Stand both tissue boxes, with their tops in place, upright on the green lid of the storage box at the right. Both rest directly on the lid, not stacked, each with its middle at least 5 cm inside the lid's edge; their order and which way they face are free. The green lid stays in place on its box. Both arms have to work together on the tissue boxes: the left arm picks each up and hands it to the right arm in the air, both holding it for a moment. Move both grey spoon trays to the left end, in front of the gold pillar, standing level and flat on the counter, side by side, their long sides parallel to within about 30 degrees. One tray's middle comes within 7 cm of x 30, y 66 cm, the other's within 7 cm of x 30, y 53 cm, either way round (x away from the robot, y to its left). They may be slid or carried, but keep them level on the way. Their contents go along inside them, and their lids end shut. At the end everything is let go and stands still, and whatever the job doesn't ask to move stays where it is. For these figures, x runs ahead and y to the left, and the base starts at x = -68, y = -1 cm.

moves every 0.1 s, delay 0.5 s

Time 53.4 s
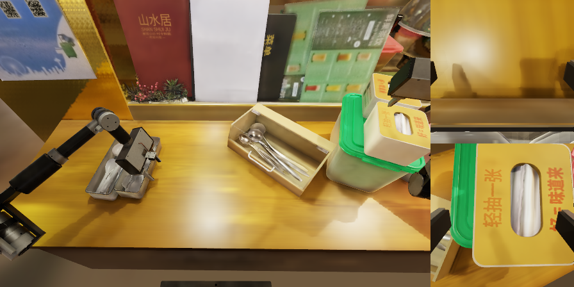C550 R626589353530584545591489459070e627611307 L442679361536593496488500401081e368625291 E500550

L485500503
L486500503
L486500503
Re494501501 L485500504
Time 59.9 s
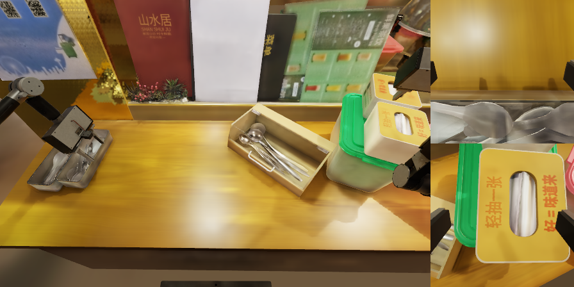C550 R626584353530584546591490459070e618608311 L386662373535594497491500400081e344607289 E500550

hold
hold
hold
hold
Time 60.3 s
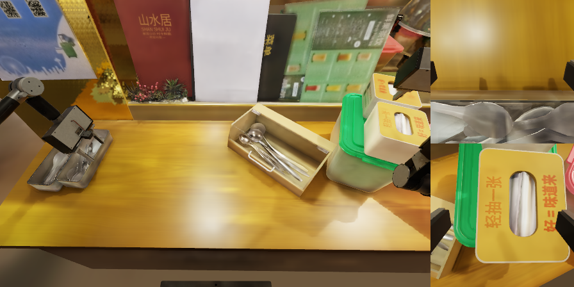C550 R626584353530584546591490459070e618608311 L386662373535594497491500400081e344607289 E500550

done
